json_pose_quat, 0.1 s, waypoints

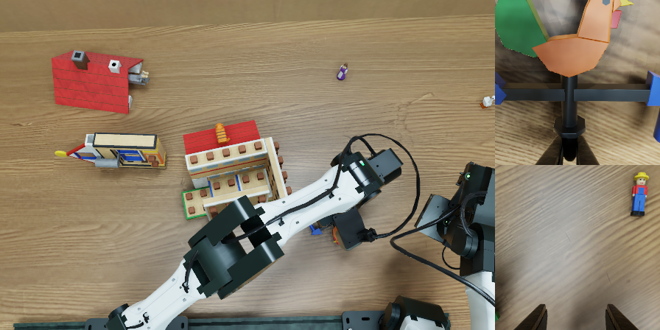R 188 -316 173, 37 -20 -91, -49 -87 0, 33. L 245 -143 27, 5 3 -100, -46 89 0, 8. Camera 34 36 906, 34 -1 -94, -3 -100 0
{"right": {"position": [0.188, -0.316, 0.173], "rotation": [0.053, 0.946, -0.245, 0.207], "gripper": 0.033}, "left": {"position": [0.245, -0.143, 0.027], "rotation": [0.030, -0.235, 0.971, 0.009], "gripper": 0.008}}

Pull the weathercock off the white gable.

{"right": {"position": [0.189, -0.316, 0.173], "rotation": [0.052, 0.945, -0.245, 0.210]}, "left": {"position": [0.245, -0.142, 0.018], "rotation": [0.031, -0.236, 0.971, 0.006], "gripper": 0.000}}
